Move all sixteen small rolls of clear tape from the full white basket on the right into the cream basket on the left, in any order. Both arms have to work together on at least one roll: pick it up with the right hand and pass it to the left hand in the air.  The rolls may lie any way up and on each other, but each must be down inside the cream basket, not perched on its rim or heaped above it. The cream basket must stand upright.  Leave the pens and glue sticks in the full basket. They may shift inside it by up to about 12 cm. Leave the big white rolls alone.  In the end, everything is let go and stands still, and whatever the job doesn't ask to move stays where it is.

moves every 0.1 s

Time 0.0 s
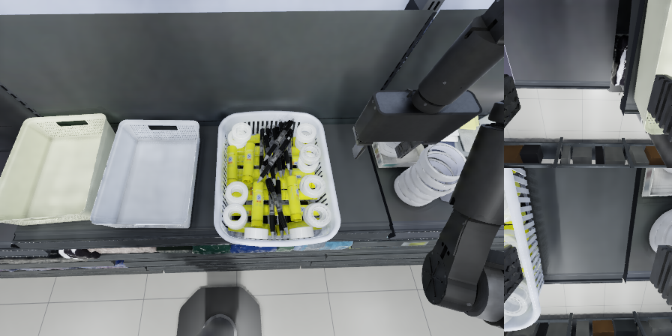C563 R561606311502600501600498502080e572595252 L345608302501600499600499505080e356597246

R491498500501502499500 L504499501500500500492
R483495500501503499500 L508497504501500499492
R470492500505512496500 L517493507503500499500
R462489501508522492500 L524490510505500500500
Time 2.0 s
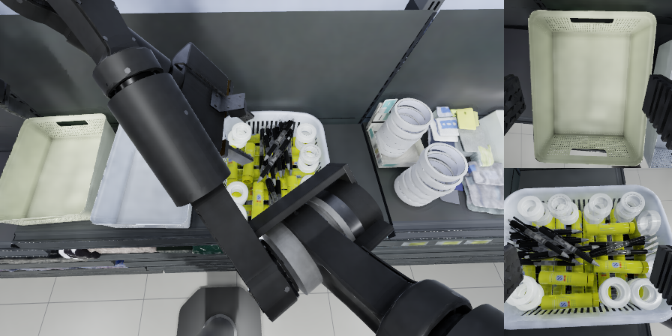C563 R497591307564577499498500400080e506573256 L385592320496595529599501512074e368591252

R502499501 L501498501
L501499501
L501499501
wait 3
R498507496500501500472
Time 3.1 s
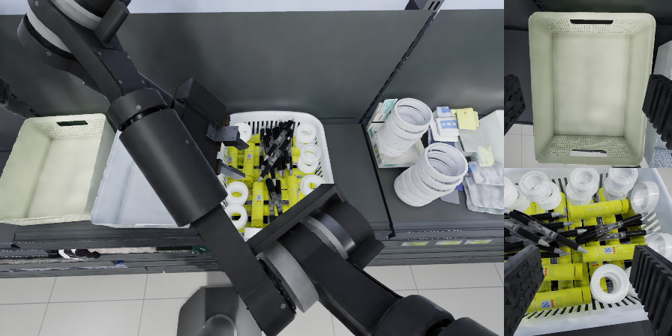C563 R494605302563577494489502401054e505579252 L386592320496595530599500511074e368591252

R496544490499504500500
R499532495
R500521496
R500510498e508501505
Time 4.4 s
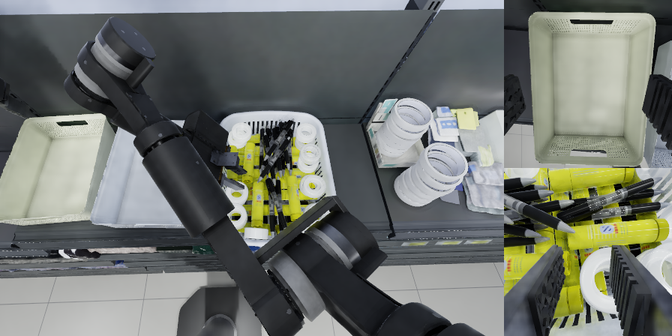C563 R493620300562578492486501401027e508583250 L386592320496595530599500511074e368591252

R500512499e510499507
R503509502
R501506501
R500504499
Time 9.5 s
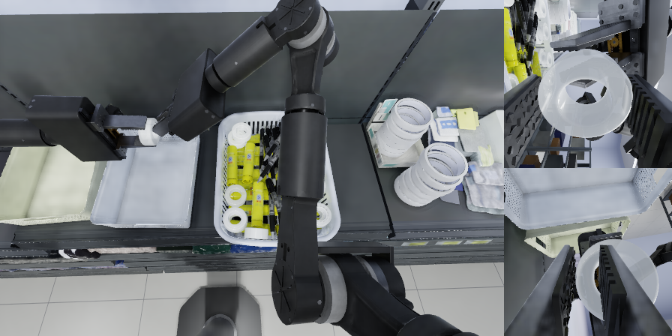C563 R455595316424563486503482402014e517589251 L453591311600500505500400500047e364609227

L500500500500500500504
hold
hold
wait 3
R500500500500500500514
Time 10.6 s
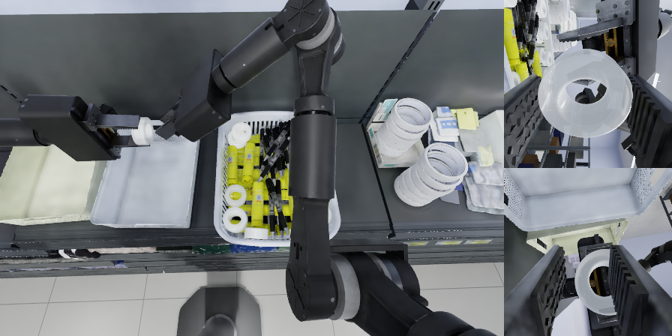C563 R459595315425565486502481402026e523590252 L448591311600502505502400501047e356608229

R531508483501500480500 L452504511501498515500
R527506482501499474526 L448504514502497523500
R522505484501499471526 L450504515503496529500
R519503484501499471511e512485518 L451502514504497531500
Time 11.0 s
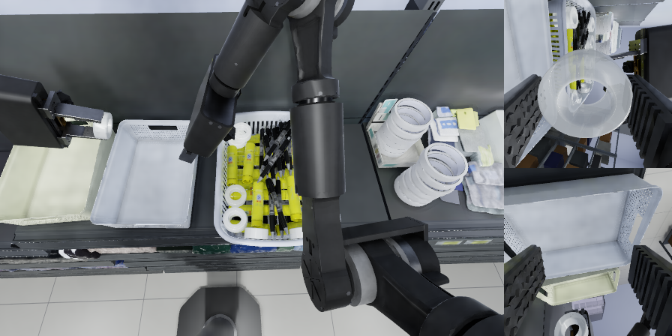C563 R470599307455588486495482402052e528588256 L428593316593536509536407502047e339603236

R519504484501499471500e510484517 L451502515503497531500
R520505484501499471500 L451501516503496531500e473469532
R518504483501499471500 L451500516504496531500e480467532
R517504483501499471500 L453501517503497530500
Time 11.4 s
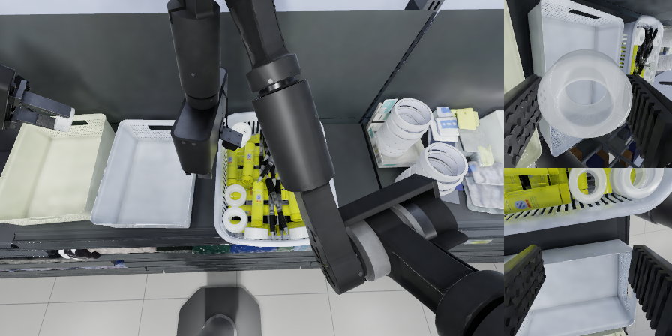C563 R479602300497599488489488401052e529582262 L408595321567573514574432504047e327590248

R517505482501499471500 L453504517503497530500
R517507482500499471500 L454509517503497530500
R516509483500499471500 L455512517503497531500
R515511484500499471500 L459520517502496531500
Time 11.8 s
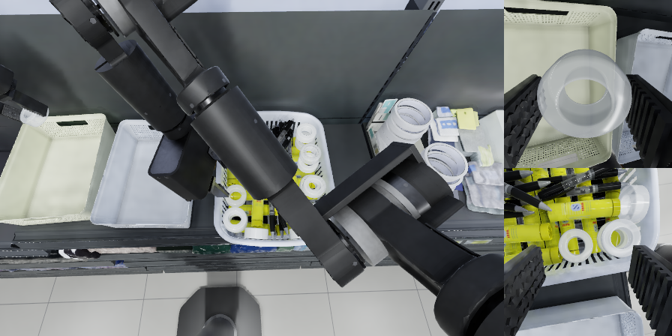C563 R487605293539591490485495401052e526578264 L389601327527595518596472507047e322578258

R514514484500499471500 L463527517502496530500e509485515
R512522485500499479500 L474533513501498521500e510498506
R510529486499499487500 L486536510500499513500
R507525491499499494500e504507496 L492527506500499507500
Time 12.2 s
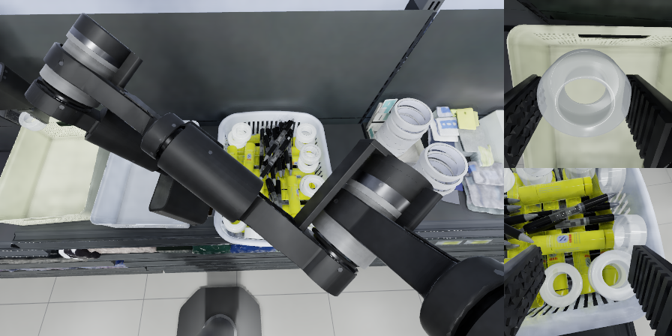C563 R492614288562578491486500401052e523578262 L378614332498598519599499511047e325575262

R503517496e504504499 L498519502
R502508500 L500509501
R500503499 L500503500
hold
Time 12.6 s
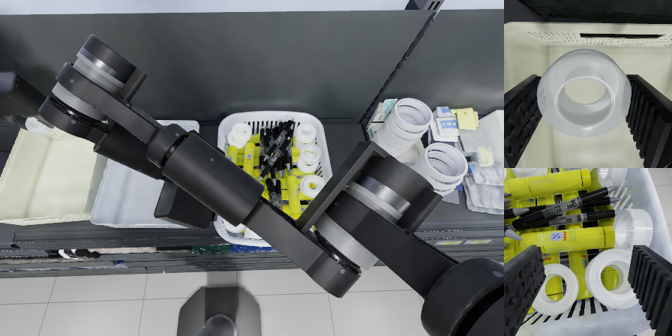C563 R492617287563577492486500401052e524579262 L378617333497598519599500511047e325576261

hold
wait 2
R500502498500500500474 L500506499
R500504496500500500474 L499513498
R500507495500500500488 L499522497
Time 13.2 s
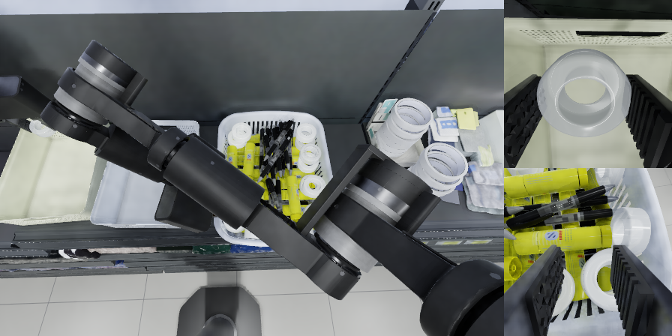C563 R492618286563577491486500401028e524580261 L378620333498598520599500511047e325578260

R501509495 L500528497
R501510496 L499530497
R500511498 L499530497
R500509499 L499526498
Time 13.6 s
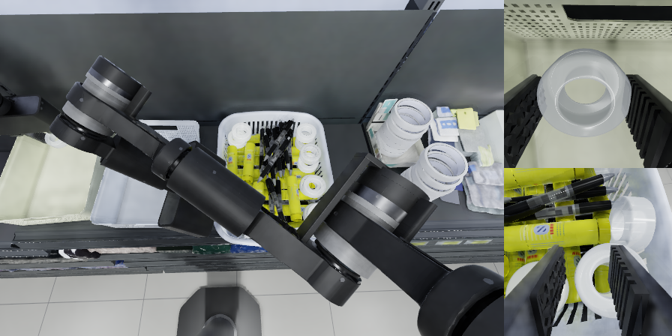C563 R492622285563578492486500401026e525581259 L378632332498598520599500511047e325582256

R500507500e502498502 L499522498
R500505500e502497503 L499514499e503509493
R501503500 L499509499e503507495
R500501500500500500481 L502505499500500499514
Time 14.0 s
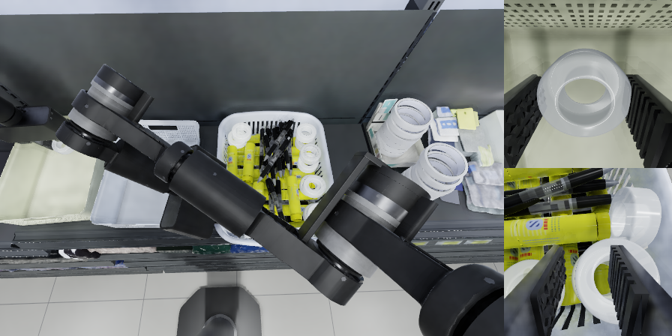C563 R492624285563577492486500401026e525582260 L378637332497598519599501511047e326584254

R500501500500500500481 L500502499500500500510
R500500500500500500491
R500500500500500500491
R500500500500500500491
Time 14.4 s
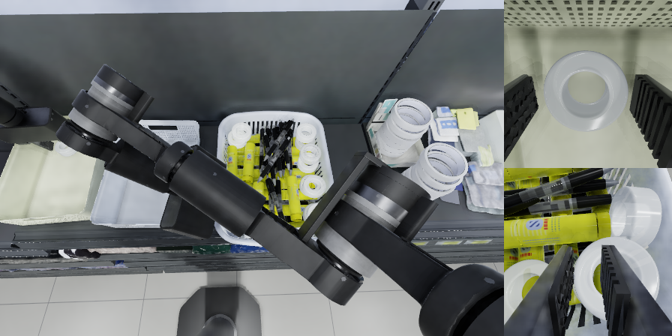C563 R493624285563577492486500401016e525581260 L378638331497598519599501511058e326585254

hold
R500493500 L500491499
R500486500 L500483498
R499471502500500503490 L500465496
R497458503500500506490 L500449495
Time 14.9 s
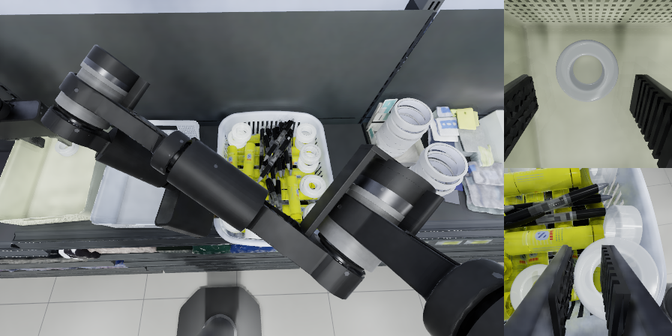C563 R492616285561579491486499401016e526580262 L378628329497598518599501510058e325583256

R492461509501501515490 L504439495501501494515
R488470512501501524490 L508436493501502489515
R486477514500500527490 L516446492500502480505e500503497
R485482515500500527490 L525456491499503471500e503514488
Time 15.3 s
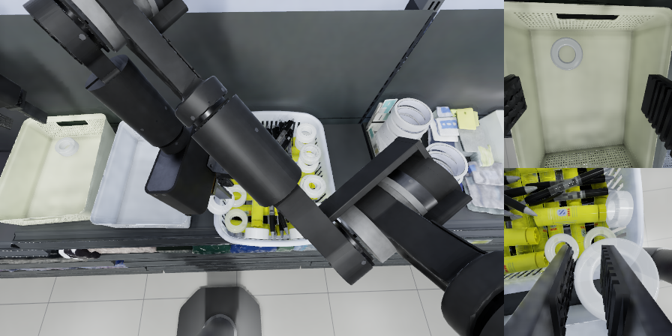C563 R486603289532594490487494401016e529578264 L383604326520596518597479507073e324580257

R484487516500501527490 L533469488498503468500
R483489517500501527490 L535476488498503468500
R482491517500501527490 L539484487498503468500
R481492517500501527490e509513492 L541490487498503469500
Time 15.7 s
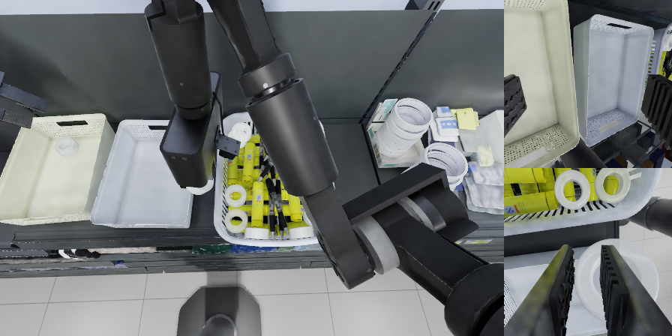C563 R479599296497599489490489401016e532582263 L397595322558580516581441503073e327589250

R481494517499501527490e508515490 L543496486498504469500
R482496518499501527490 L544498486497504468500e536535466
R481498517499501527490 L543501486496503468500e543532465
R481498517499501527490 L545500486497503468500
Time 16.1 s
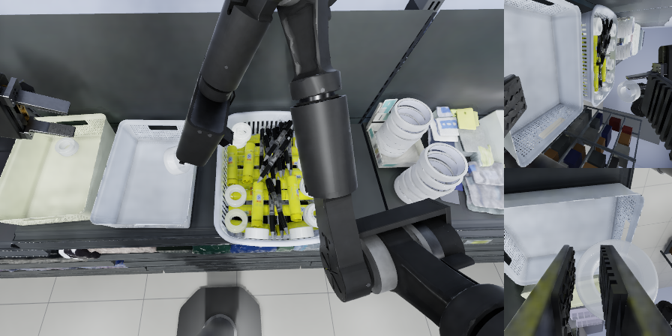C563 R468596304453587488497484401015e534589257 L418592317591540510540408499073e342603236

R481499518499501527490 L546501486497504468500
R480499518499501526490 L548501486496504468500
R479500519499501521490 L547501486496502478500
R477500520499501516490 L545501487497501487500
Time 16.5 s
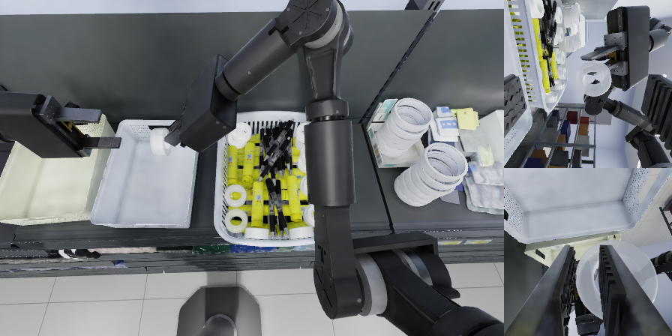C563 R460595312427567487502483402014e532593252 L436592312600504505504400500073e357609227

R482499515499500508490 L532499490499501494500e510503493
R488499509 L520498494e495501499
R495499505 L507502496
R498499501e505499503 L502501498
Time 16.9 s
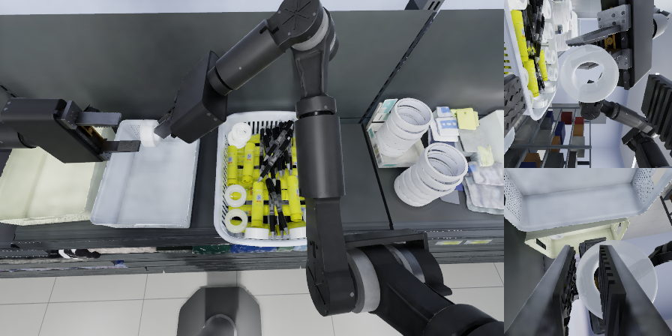C563 R455595315423563486503482402014e529592253 L443592310600500505500400500073e359610226

Re506500502
hold
hold
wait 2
L506498499
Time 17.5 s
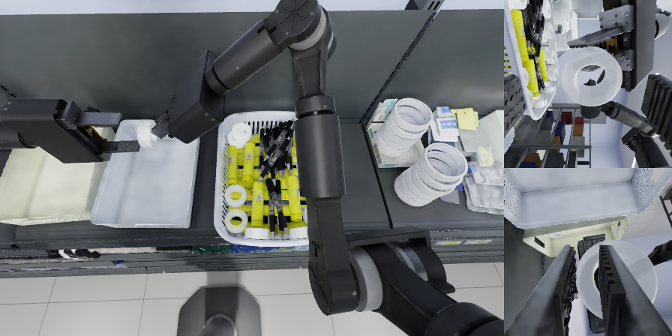C563 R454595315423563486503482402014e530592253 L444592310600500505500400500073e360610226

L512496498
L518496498
L522496498e496499505
L517497498500500500490e489499506
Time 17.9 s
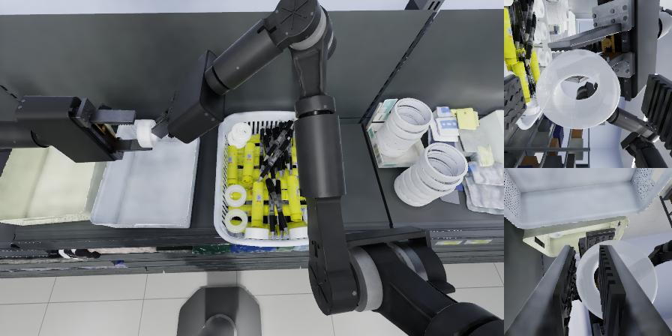C563 R454595315423563486503482402014e530592253 L451590310600500505500400500070e361610226

L509502498501501501490
L504501499500500500473
L502500500500500500476
L500500500500500500490e489499504
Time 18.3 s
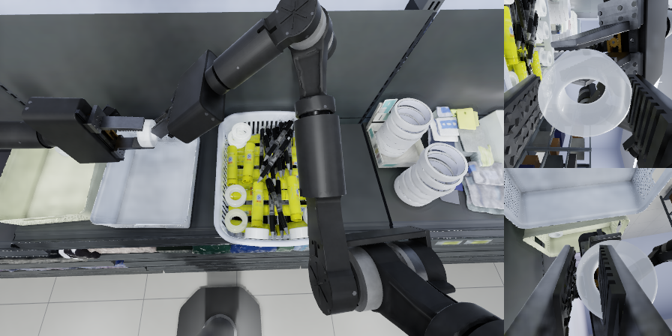C563 R455595315423563486503482402014e530592253 L452591310600500505500400500049e359609227

L500499500500500500492e489499504
L500502499500501501492
L500500500500500500492
hold
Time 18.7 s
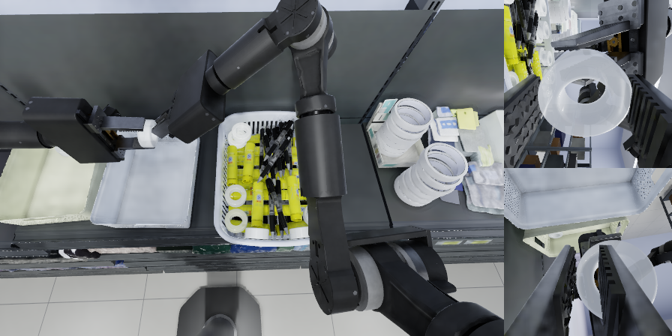C563 R455595315423563486504482402014e530592254 L453591310600500505500400500049e357609228

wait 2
R500500500500500500514
R501500500500500500513
R509500499500500500506 L492500501
R516501498 L485501502e482499503
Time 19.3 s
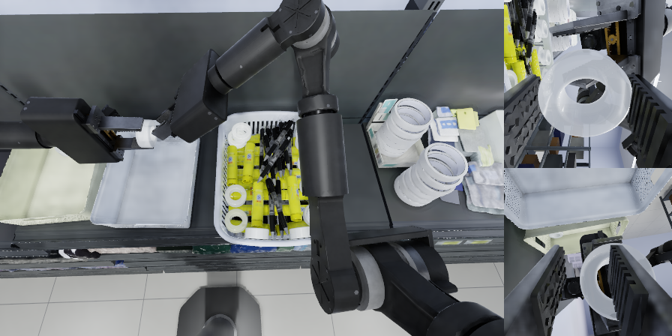C563 R457595315423563486503482402026e532592254 L451590310600500505500400501049e354609228

R534504492501500492500 L470503508501499509490e467494510
R548506485501499484500e531503504 L457506513501498518490
R551506484503498476526 L456503516503497524490
R550507485504497470526 L459504516503497529490
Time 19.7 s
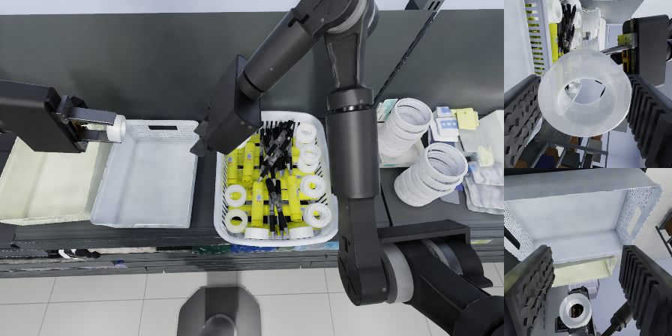C563 R475598309443581486501483401046e542592257 L435593314596527508527404502049e339604235

R548505485504497469511 L461502516503497530490
R546504484504497469500 L461501517504497530490e475469534
R547504484504496469500 L462501517504497529490e482468534
R547504484504496469500 L464500517503497529490
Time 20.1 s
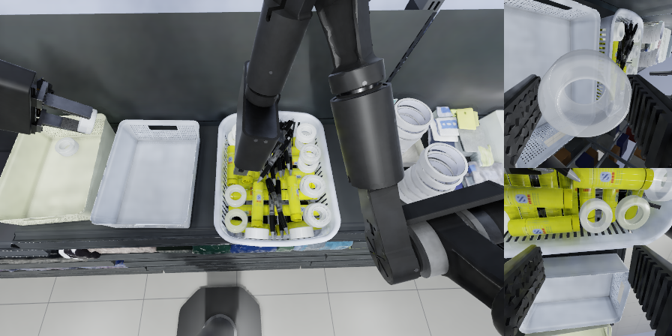C563 R495601302486598490499490401052e551585263 L419595320575565513566425503049e329591248

R547505484504497469500e514487510 L463503517503497530490
R546505483503497469500e514489508 L464505518503497529490
R544507482503497469500 L466510518503496529490
R545508483503496468500 L468514518503496530490
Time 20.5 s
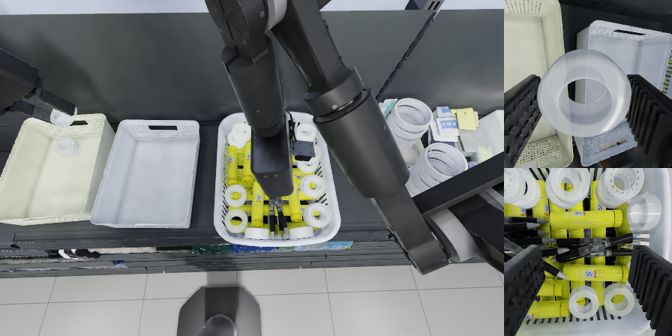C563 R515604295532595496500496400052e557581266 L404600326538591518591460507049e326578260

R546513482503496469500 L473520516502497529490
R547517482503497470500 L476525516502497529490e523484518
R540524484501498480500 L484531513501498523490e525497509
R531529487500499490500 L493534509501499515490
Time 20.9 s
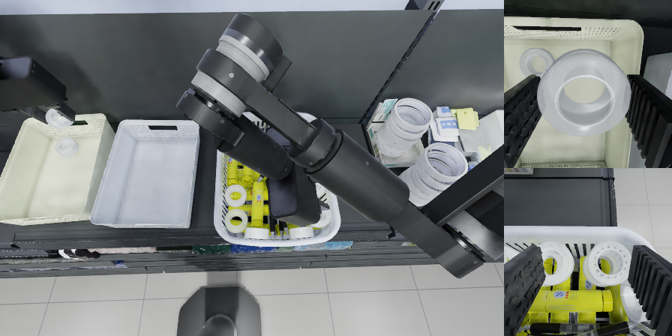C563 R533611290562578502503500400052e565580266 L394611332502598520599496511049e333572266

R518524492500500496500 L497526505500500507490
R508518495e511502496 L499518502
R502509498e506498500 L500508501e507510495
R502501500 L500503500e507508496
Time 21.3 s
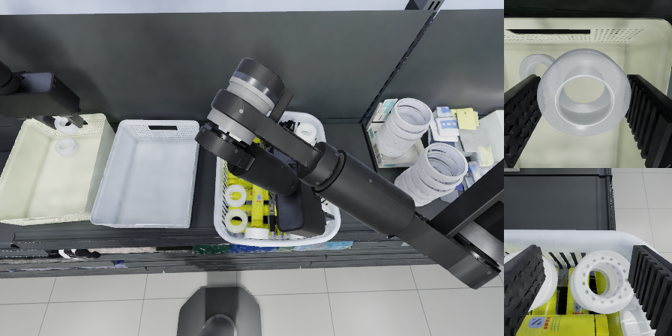C563 R536618288563577502503500400052e569582263 L394617334498598520599500510049e335574266

L503501499
hold
hold
hold
R500503500500500500472 L500506500
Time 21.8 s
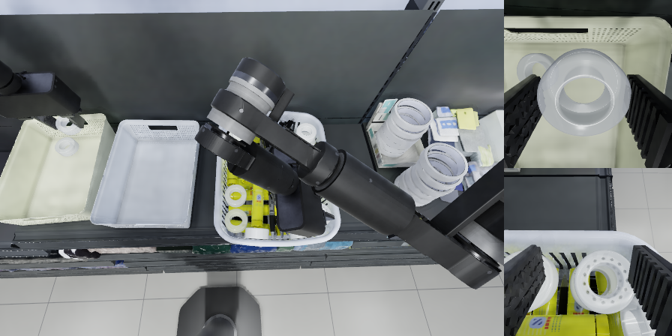C563 R536618288563577502503501400045e569582263 L394618333498598519599500510049e336575265

R500505501500500500472 L499512499
R500507500500500500487 L499521498
R500508500 L499528498e505518488
R500509500 L498531498e507520486
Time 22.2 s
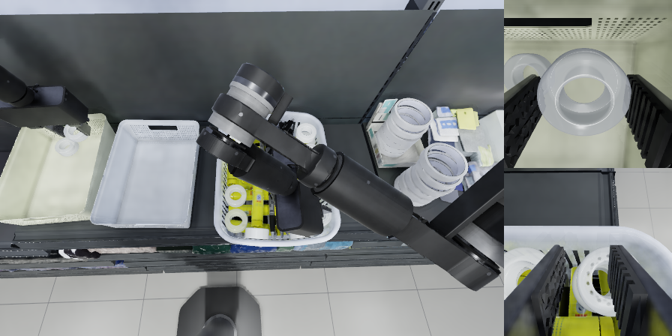C563 R536620288563577503503501400025e569583263 L393626333498598520600500510049e337579262

R500509500e503498501 L501531497
R500508499e503497501 L500526498
R501506499 L500521499
R500504500 L500514499
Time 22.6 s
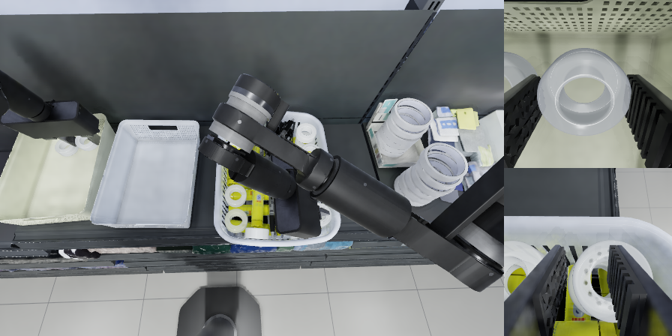C563 R536623288564577502503501400025e570583263 L393636333498598519599500511049e338584259

R500503500 L500509499e505508494
R500501500500500500482 L500504499500500500514e506507495
R500500500500500500482 L501502499500499500509
R500500500500500500493
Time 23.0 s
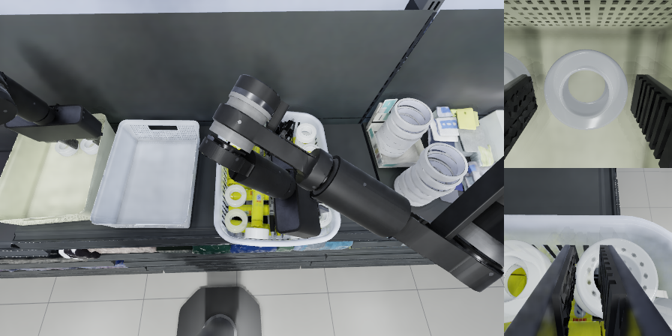C563 R536624288564577503503501400014e570583263 L394638333498598520599500510059e339586257

R500500500500500500494
R500501500500500500494
R500500500
R500492500 L500492498
R500485500 L500484497
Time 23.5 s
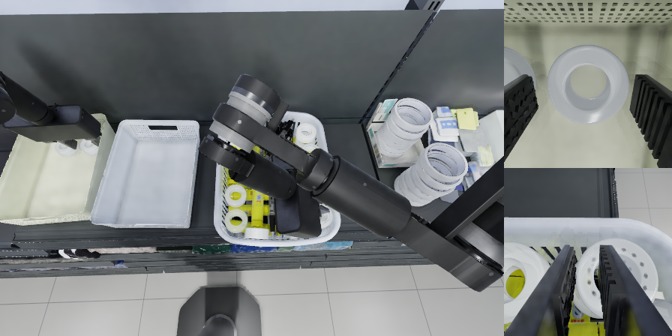C563 R536622288564577502503500400014e570582263 L394636332497598519599501510058e339585258

R498469501500500502490 L501465497
R495455503500500504490 L501450495
R480454509501500514490 L504442495501501493515
R467459514501500523490 L507440493500502487515
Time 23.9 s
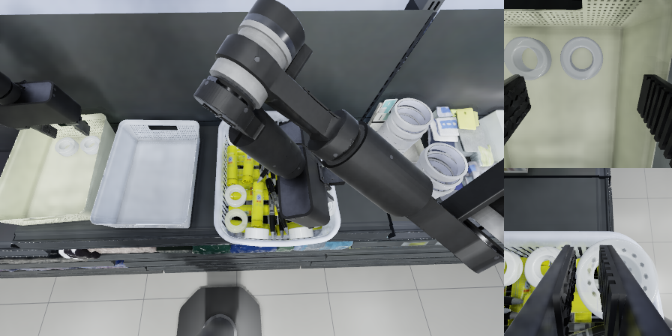C563 R531606289553585501502500400014e568578268 L395616329504598518599494510070e338582260

R460471517501500527490 L510451492499503479505e497506494
R456480518501500529490e492497504 L515462493499503472500e497517484
R454488517500500529490e493503500 L521473489498503469500
R454491518500500529490 L523477489499503469500
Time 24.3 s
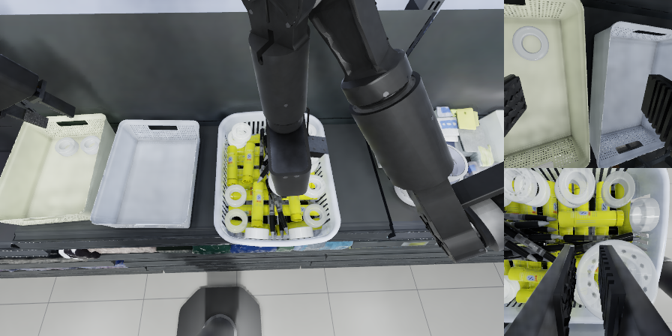C563 R512598297513599501503501400014e564577269 L403600325543589517590456504073e337587255

R453496517499500529490 L525483488498503469500
R453498517499501529490 L528486486498503470500
R453499516499501529490 L530491486498503470500
R453499516499501529490 L531494486497503469500e527529466
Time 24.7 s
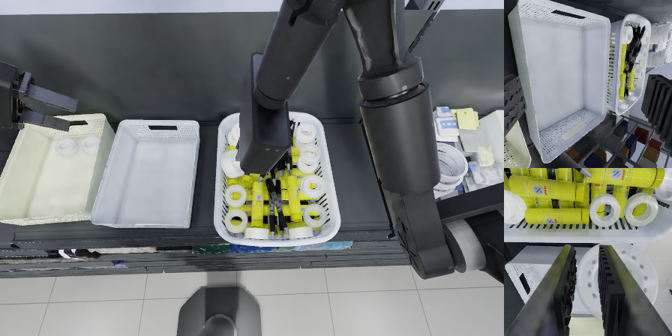C563 R491596304470595500503501400013e559585263 L415594320579560513561421500073e342598244

R453499516499501529490 L531497486496503469500e532527465
R453499516499500529490 L534498486497503469500
R452499516499500529490 L534500486497503470500
R451500516499501528490 L535501485496503470500
